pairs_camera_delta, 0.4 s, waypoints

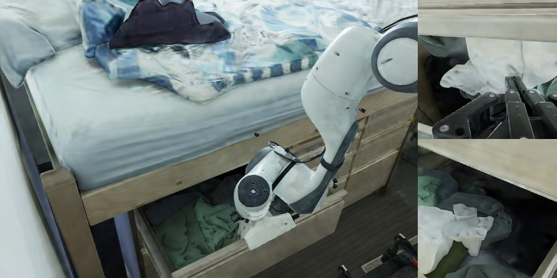R 128 221 1110, 10 34 94, -89 44 -6, 1. Camera 502, 0 -80 -61

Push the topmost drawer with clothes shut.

position x=-19 y=-36 z=-69 rotation rx=+0.2 ry=-0.8 rz=+0.4 grip=-1
